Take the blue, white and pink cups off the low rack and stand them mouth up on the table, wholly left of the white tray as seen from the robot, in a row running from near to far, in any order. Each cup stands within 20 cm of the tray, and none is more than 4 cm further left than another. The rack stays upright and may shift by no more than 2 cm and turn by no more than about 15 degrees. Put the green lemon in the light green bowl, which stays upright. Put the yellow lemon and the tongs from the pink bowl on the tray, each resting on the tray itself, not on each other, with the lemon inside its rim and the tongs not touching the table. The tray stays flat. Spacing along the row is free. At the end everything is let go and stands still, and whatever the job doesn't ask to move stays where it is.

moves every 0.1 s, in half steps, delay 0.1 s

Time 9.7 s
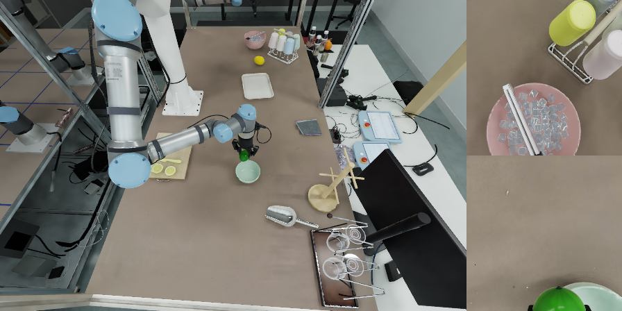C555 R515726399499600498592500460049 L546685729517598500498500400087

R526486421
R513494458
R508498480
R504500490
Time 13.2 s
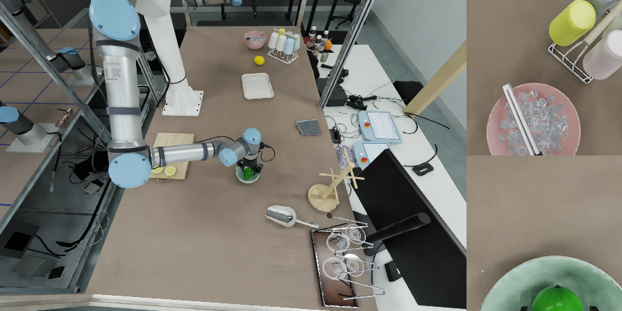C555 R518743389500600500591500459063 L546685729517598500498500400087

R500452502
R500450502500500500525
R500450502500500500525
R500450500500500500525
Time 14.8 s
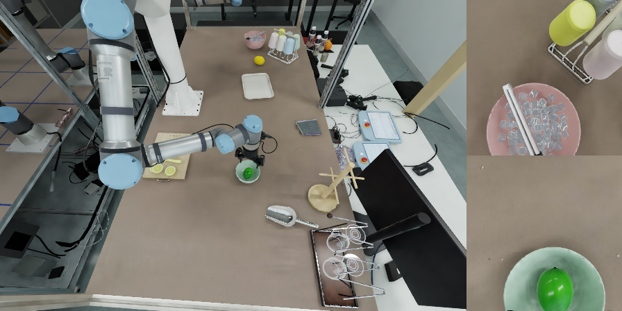C555 R518725389500600500591500459087 L546685729517598500498500400087

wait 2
L500510502500496500500
L502538512500488502500
L505578524498476504500
L503622538498462508500
L497656548498450508500
L489678554498444510500
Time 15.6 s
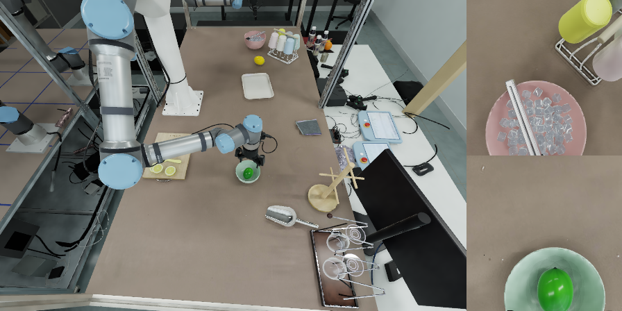C555 R518725389500600500591500459087 L546693731516599500506499400087

L479680557498442508500
L475664555500446508500
L475630545500458506500
L481588530500472504500
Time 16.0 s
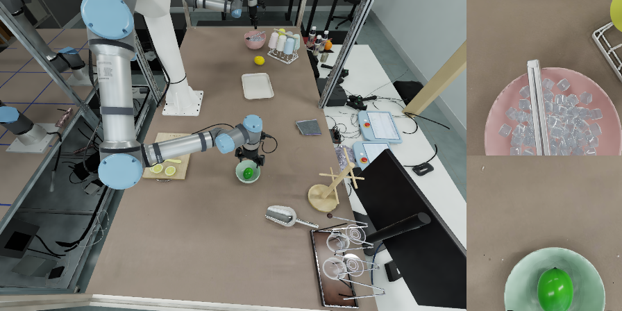C555 R518725389500600500591500459087 L544716739511599503532500405087

L488552518500484502500
L492528510500492500500
L496514506
L498506504
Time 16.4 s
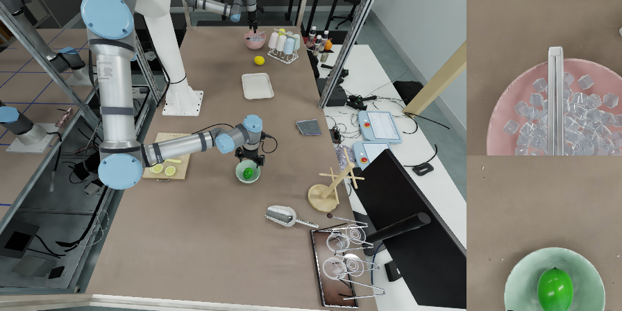C555 R518725389500600500591500459087 L543722741511599504538500407087

L498504502
hold
hold
L504508502500500500465
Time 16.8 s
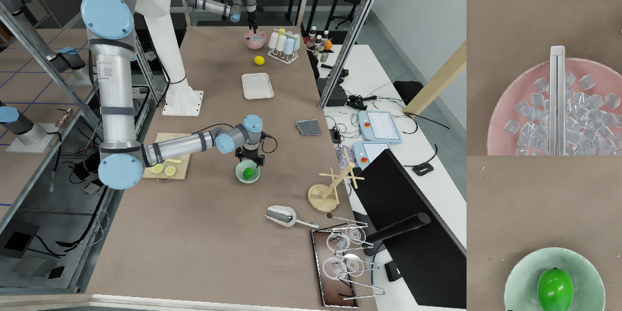C555 R518725389500600500591500459087 L543723741511599504538500408087

L510516504500500500465
L516522506500500500465
L522526505
L522528505500500500473
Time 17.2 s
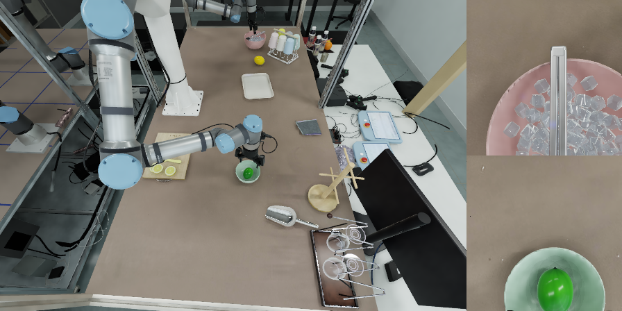C555 R518725389500600500591500459087 L544724741511599504538500408066

L522530505500500500486
L520530506
L520532506
L516530506
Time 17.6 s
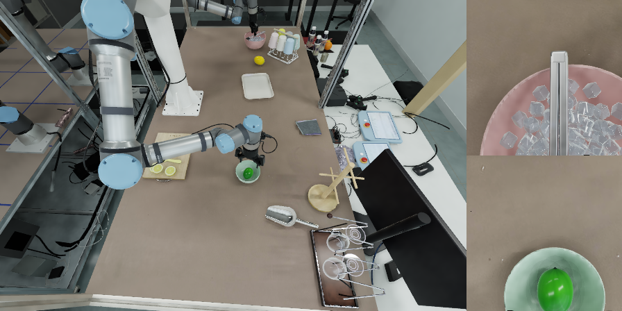C555 R518725389500600500591500459087 L546728742511599504538500408053

L512528504
L508520502
L504514500
L502510500
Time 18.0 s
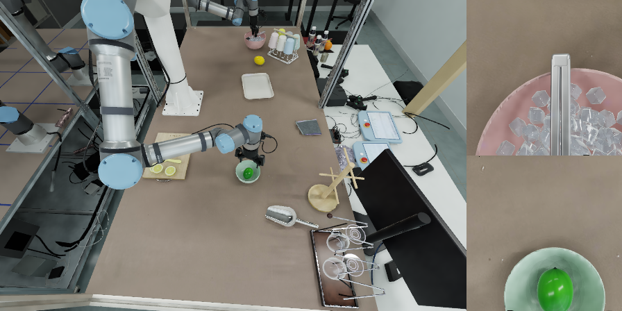C555 R518725389500600500591500459087 L548731743511599504538500408052

L502506500
L502504500500500500460
L502502500500500500460
L502502500500500500460
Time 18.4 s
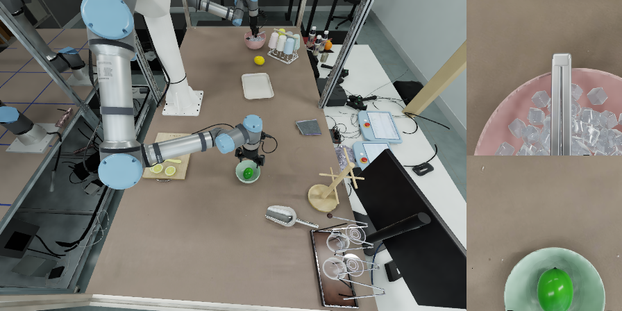C555 R518725389500600500591500459087 L548732743511599504538500408052

hold
L500500500500500500460
L500500500500500500470
L500488500500500500480
